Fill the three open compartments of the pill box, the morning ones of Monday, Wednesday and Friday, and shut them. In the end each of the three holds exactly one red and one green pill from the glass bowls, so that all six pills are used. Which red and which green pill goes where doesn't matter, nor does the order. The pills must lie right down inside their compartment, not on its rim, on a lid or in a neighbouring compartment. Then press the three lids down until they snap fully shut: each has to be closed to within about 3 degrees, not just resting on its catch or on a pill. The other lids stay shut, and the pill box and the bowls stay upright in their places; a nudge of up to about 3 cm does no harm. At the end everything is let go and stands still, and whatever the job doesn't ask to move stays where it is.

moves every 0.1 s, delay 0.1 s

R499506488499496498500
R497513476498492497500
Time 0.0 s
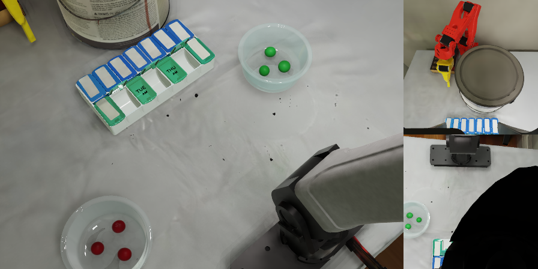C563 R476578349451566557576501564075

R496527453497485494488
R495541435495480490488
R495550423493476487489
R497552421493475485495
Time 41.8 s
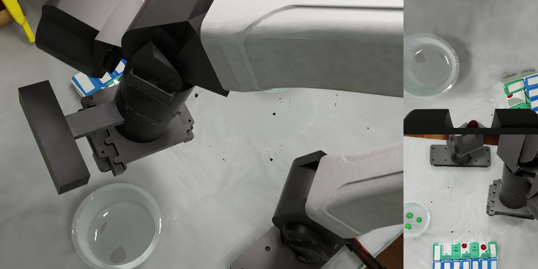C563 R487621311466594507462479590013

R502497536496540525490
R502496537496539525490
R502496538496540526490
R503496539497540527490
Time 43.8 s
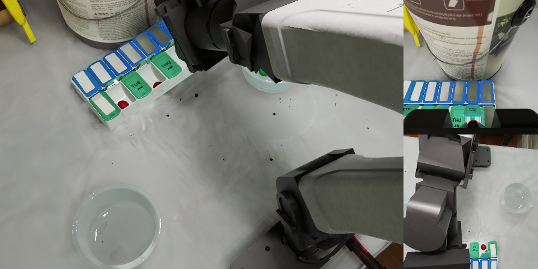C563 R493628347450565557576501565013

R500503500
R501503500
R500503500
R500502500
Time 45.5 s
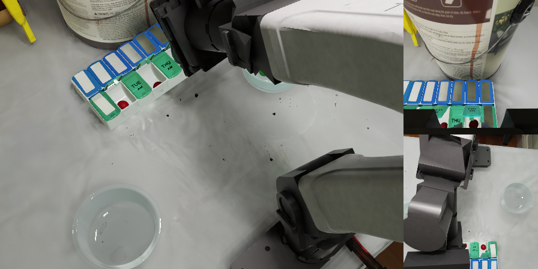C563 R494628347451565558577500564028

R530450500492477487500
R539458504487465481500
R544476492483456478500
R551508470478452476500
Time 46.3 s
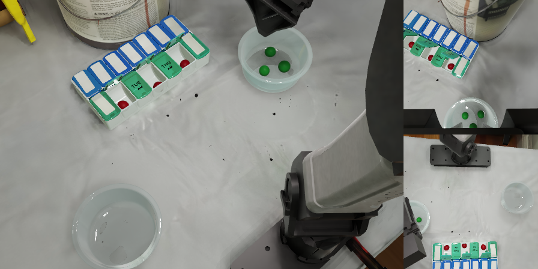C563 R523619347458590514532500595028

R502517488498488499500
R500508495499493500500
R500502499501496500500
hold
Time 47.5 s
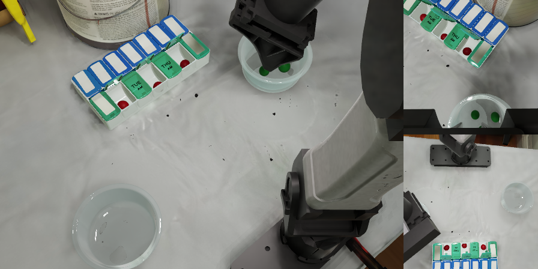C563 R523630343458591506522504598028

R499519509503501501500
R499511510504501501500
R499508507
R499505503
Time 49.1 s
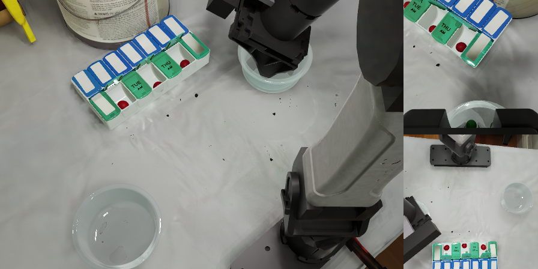C563 R523638345457590508522501598014

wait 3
R500491500
R500481500
R500469500
R500459503
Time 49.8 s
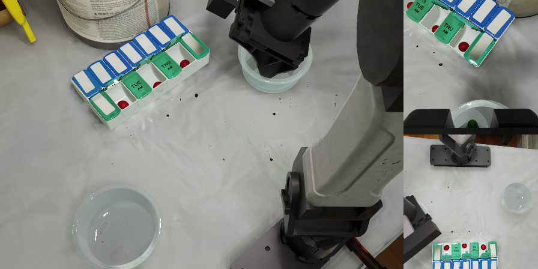C563 R523636344457590506522503598012

R484452499505506504500
R468452490506512508500
R443465477508521515500
R425480469510528521500
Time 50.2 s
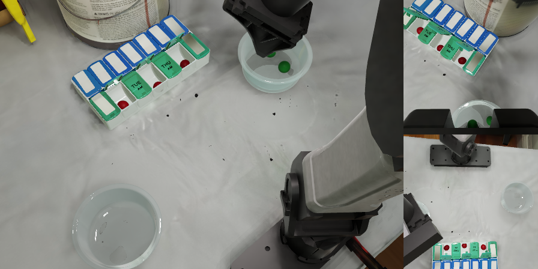C563 R518623345455588516528497596012

R418493466510534526500
R418493476511540528500
R426488494513543527500
R433483505514544526500
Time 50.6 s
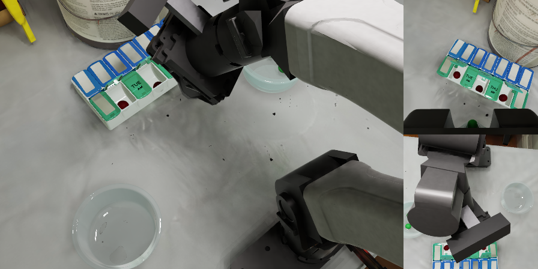C563 R492625327444577531544496590012

R451487517512540523500
R466492524511534519500
R481499529508527514500
R486503526507518510500
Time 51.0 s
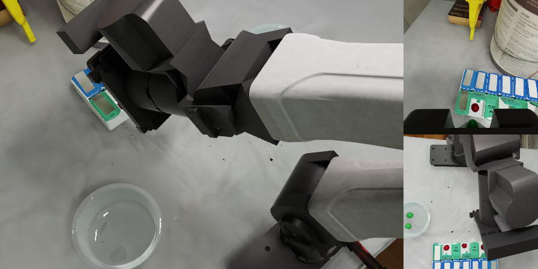C563 R476626326444565551567499574012

R488501521507511508500
R489500516506507507500
R491497513506504506500
R492496511505503505500
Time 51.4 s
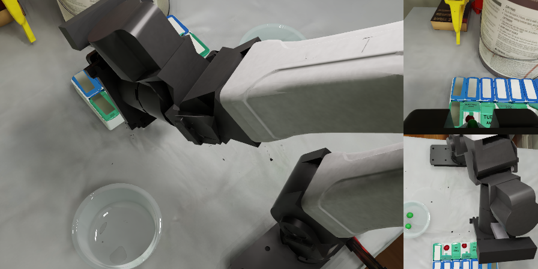C563 R474630330447562559574500567012

R495494509504503503500
R497494507504502502500
R498493506503502502500
R499494505503502502500
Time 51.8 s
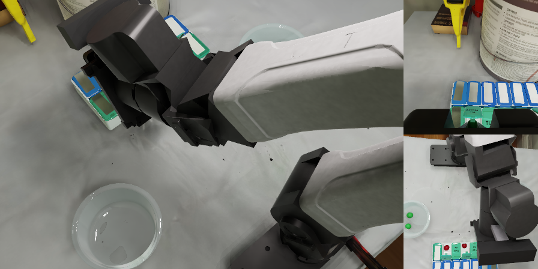C563 R472631331446560559575501567012

R499495504503502501500
R500495504503502501500
R500496504503502501500
R500496503
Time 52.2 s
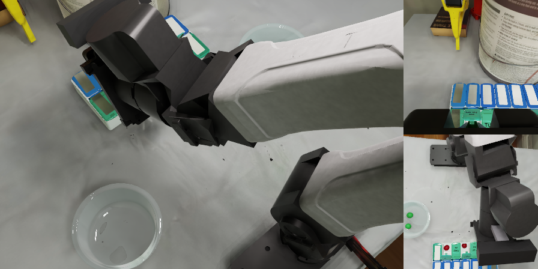C563 R472630332447559561575500566012

R500497502
hold
hold
hold
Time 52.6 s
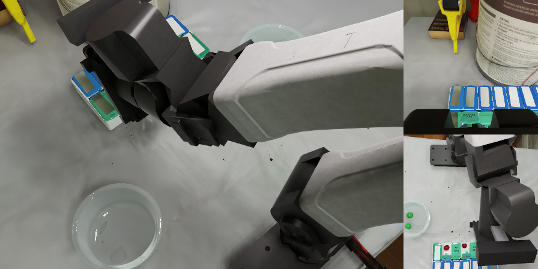C563 R472629333447557563576500565012

hold
hold
hold
hold
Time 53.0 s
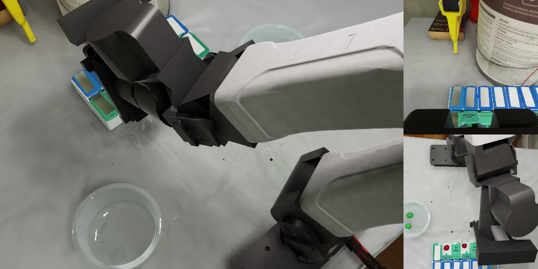C563 R472629333447557563576500565012

hold
R500501499499500500517
R500501499499500500517
R500500499500500500512
hold
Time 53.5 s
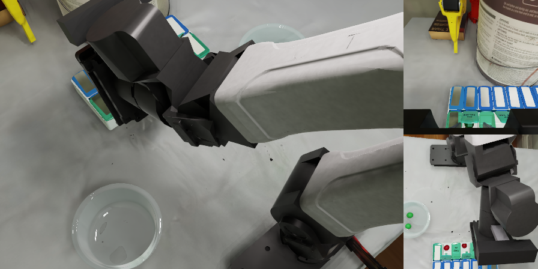C563 R472629333447557563576500565029

hold
hold
hold
R506491495
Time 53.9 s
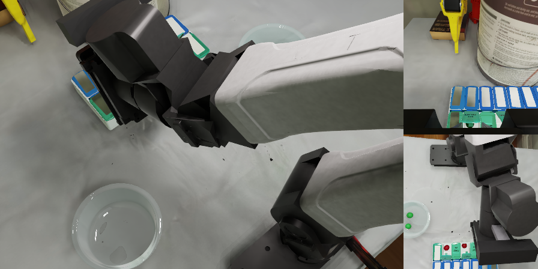C563 R472629332447557563576500565027

R512480489499500499500
R533467486495496493500
R552462485490493485500
R570462488485488476500
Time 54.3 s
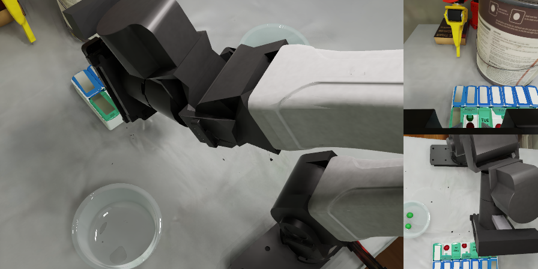C563 R477620331445555563576501565027

R581471483479482469500
R588489482472475462500
R588500480467470460500
R577515494464465461500
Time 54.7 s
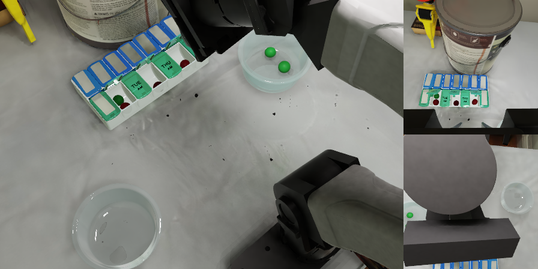C563 R506604337464578552573489568027

R565526508463463463500
R551533520467464468500
R544532530473467472500
R533529525484476481500
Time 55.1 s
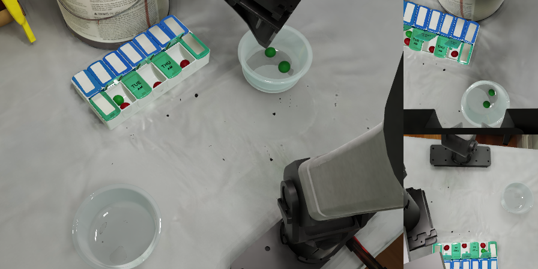C563 R522614342484598512551498586027

R525528519492484487500
R516519510498490493500
R509515507500493496500
R505510506500496498500
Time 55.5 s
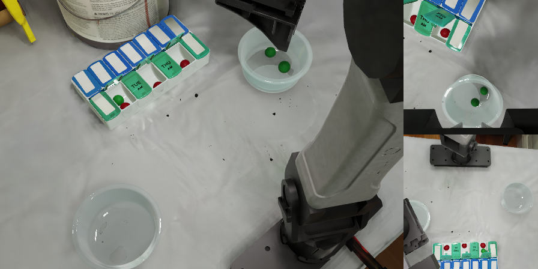C563 R528621346495600499537502593027

R504507505
R503505505
R503504503
R503504502
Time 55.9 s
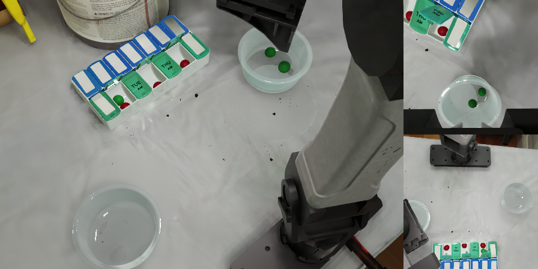C563 R529622347496600500535501593027

R503504502
R502504502
R501502502
hold
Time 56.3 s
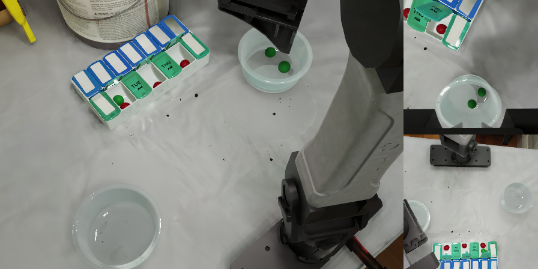C563 R529624347497600499535502594027

hold
hold
R502510499
R504521499501501500500
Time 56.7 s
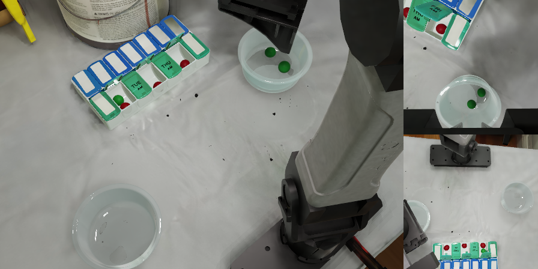C563 R529624347497600499534502594027

R505530497
R504534498
R502527502
R500520506
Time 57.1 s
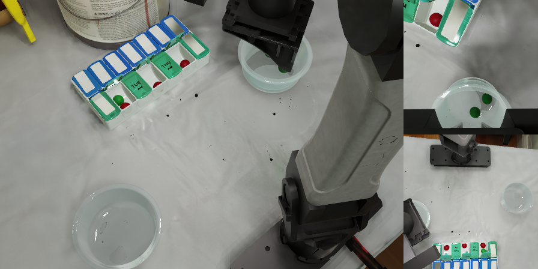C563 R531634345497600497535504593027

R499512507503500501500
R499508506
R500505503
R500504500
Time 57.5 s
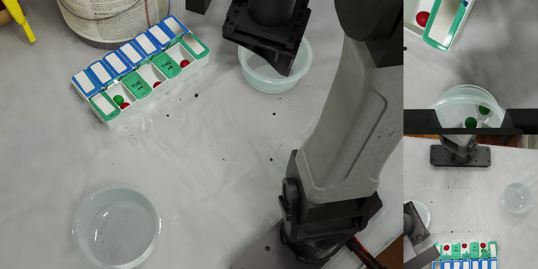C563 R531637347497600499535502594027

R500503498
R499503498
R499502498
R500502498
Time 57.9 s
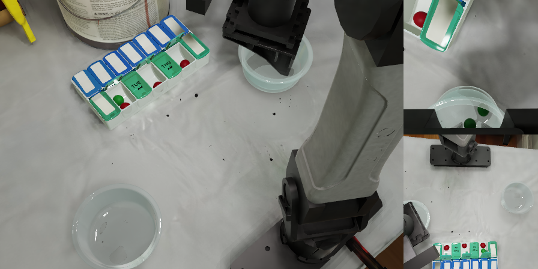C563 R531637347497600500535501594027

R499502498
R499502498
R499501498
hold
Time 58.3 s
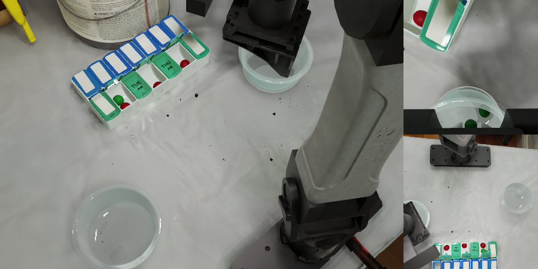C563 R531637347497600500535502594027

hold
hold
R500499500500500500481
R500499500500500500481
R500499500500500500492
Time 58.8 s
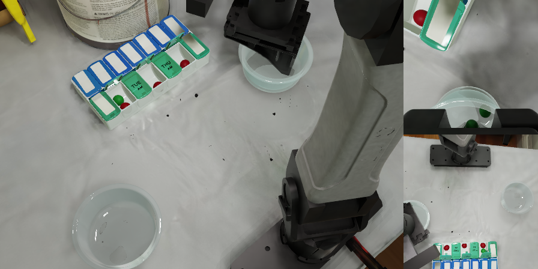C563 R531637347497600499535502594015

R500499500500500500495
R500499500500500500495
R500499500500500500495
R499490500
R499481500
R498471501
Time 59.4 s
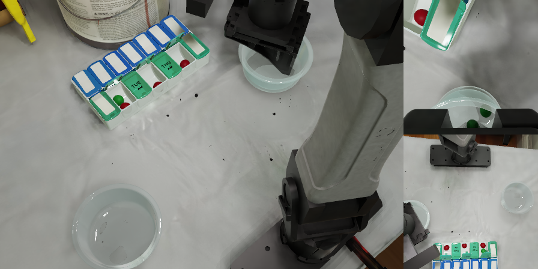C563 R531637346497600498535503594014

R497462505
R488454500507504506490
R480451492509507511490
R464463479514513520490
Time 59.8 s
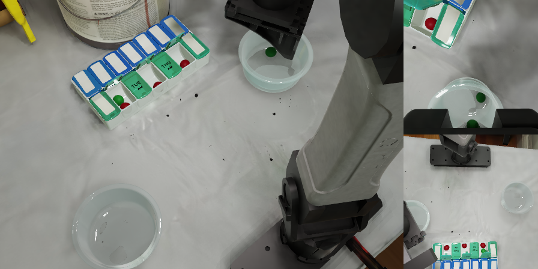C563 R531628347495600502537500593014

R450477471518517529490
R437492470520520535490
R430497476520522538490
R422495494522523539490
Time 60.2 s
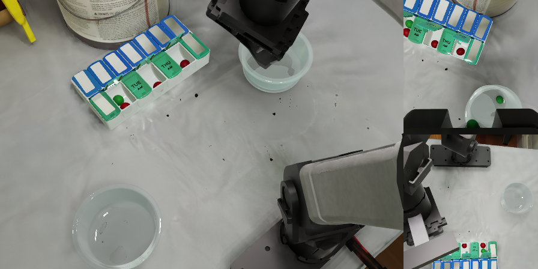C563 R518621336475594523550493586014

R417491506524524540490
R423489514522523537490
R433487519520523534490
R452489525516522527490
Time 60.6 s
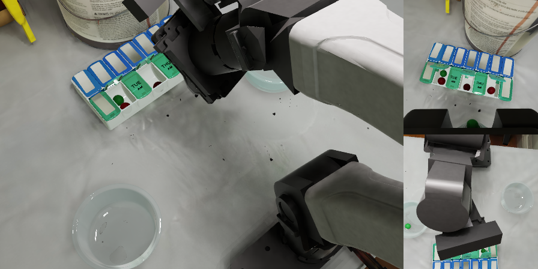C563 R495625331452576544563496578014

R465492527514518521490
R476497527510514515490
R482502524508510510490
R486502518506506508490
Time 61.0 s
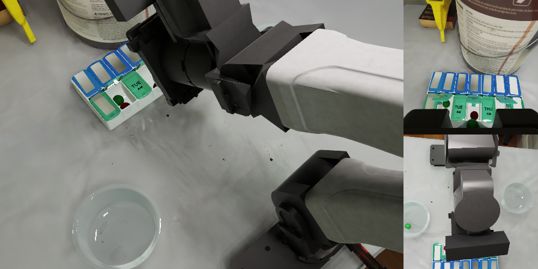C563 R486627336448564557574499568014

R488500514505504507490
R490497512505502506490
R492497510504502505490
R494497507503501504490
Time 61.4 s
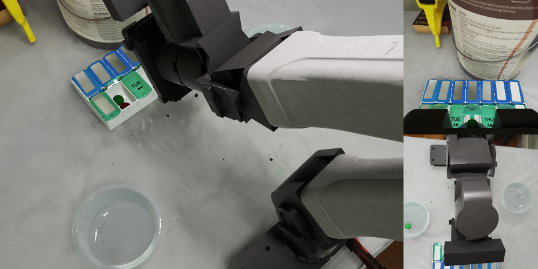C563 R483629339448560560576500565014

R496497504502501503490
R497497502502501502490
R498498501
R499498502
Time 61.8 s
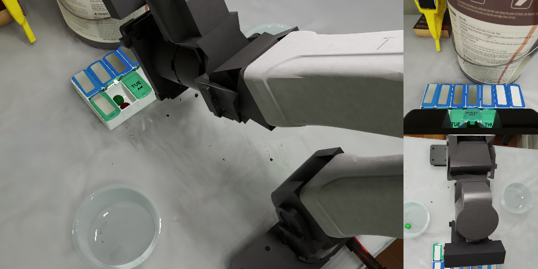C563 R482629340447559561576500565014

R499499501
R499499501
hold
hold
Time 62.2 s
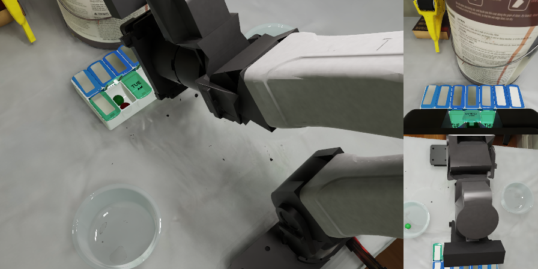C563 R482629340447558562576500565014

hold
hold
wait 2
R500500500500500500515
R500500499500500500515
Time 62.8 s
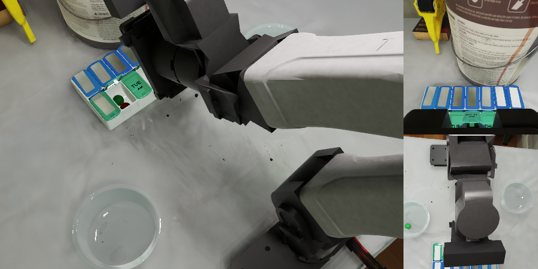C563 R482629341447557563576500564014

R500500500500500500514
hold
hold
hold
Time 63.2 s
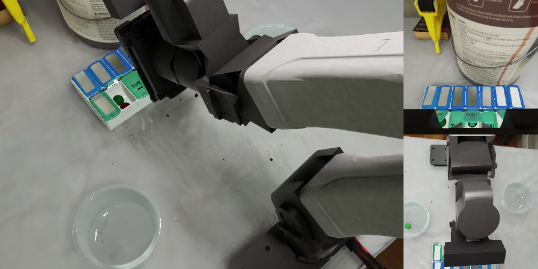C563 R482629340447557563576500565028

hold
R506489494
R512478489
R538471494497511499500
R561472501493522496500
